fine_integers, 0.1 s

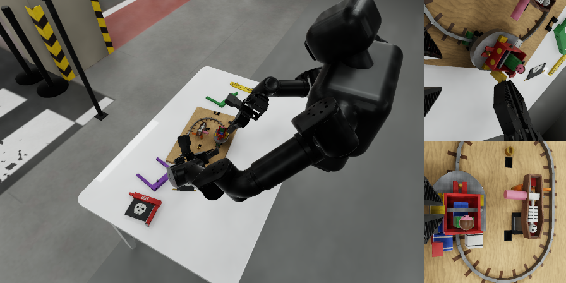R 410 -53 96, 48 11 -87, 18 -98 -3, 9. L 406 87 93, -16 -89 -43, -78 -15 61, 28. Camera 49 745 1082, 31 -55 -78, -87 -50 0
40976,-5339,9599,-29564,-2503,-7682,941,40626,8721,9251,17815,-9912,4150,2841

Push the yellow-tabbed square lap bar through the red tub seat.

40975,-5316,9606,-29612,-2538,-7748,2178,40626,8730,9248,17828,-9915,4153,2937
